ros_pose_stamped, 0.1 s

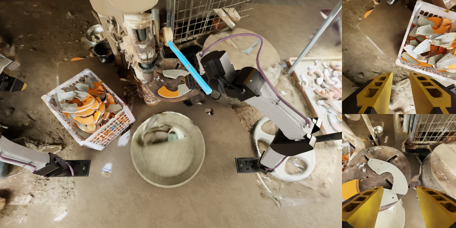R 364 -126 447, 68 29 -68, 41 -91 1, 66. L 354 647 374, 32 -17 -93, -44 -90 1, 33. Camera 8 13 927, 35 -6 -93, -2 -100 6
right_pose: {position: {x: 0.3639, y: -0.1263, z: 0.4471}, orientation: {x: -0.895, y: -0.192, z: -0.395, w: 0.078}}
right_gripper: {position: 0.0662}
left_pose: {position: {x: 0.3539, y: 0.6467, z: 0.3741}, orientation: {x: 0.959, y: -0.219, z: 0.176, w: 0.048}}
left_gripper: {position: 0.0332}

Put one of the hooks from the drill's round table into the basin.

right_pose: {position: {x: 0.3649, y: -0.1251, z: 0.4448}, orientation: {x: -0.895, y: -0.196, z: -0.393, w: 0.079}}
right_gripper: {position: 0.0659}
left_pose: {position: {x: 0.3541, y: 0.6468, z: 0.3741}, orientation: {x: 0.959, y: -0.219, z: 0.176, w: 0.048}}
left_gripper: {position: 0.0339}
